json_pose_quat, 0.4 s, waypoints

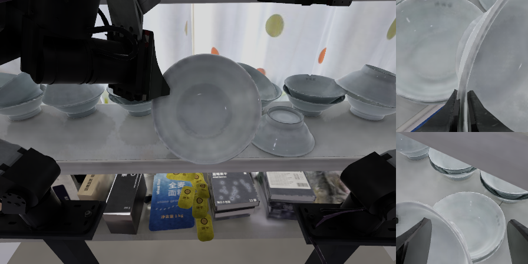R 115 -118 393, 78 63 -2, 63 -78 -7, 59. L 117 65 249, 75 -58 -32, -60 -80 1, 5. Camera -241 -10 408, 81 3 -59, 3 -100 -1
{"right": {"position": [0.115, -0.118, 0.393], "rotation": [0.256, -0.681, -0.215, -0.651], "gripper": 0.059}, "left": {"position": [0.117, 0.065, 0.249], "rotation": [0.190, 0.771, -0.256, 0.552], "gripper": 0.005}}

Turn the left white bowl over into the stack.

{"right": {"position": [0.130, -0.129, 0.373], "rotation": [0.296, -0.701, -0.046, -0.647], "gripper": 0.060}, "left": {"position": [0.124, 0.071, 0.233], "rotation": [0.258, 0.809, -0.022, 0.527], "gripper": 0.000}}
